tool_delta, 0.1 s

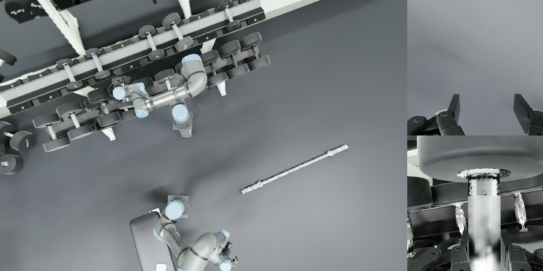R -587 1503 650, -24 88 40, 95 14 27, 34. L 176 1885 -501, 10 98 14, -60 17 -78, 62. Camera 2266, 0 98 21, 100 0 0

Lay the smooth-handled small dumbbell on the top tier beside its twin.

R566510481504501496466 L500500500500500500499
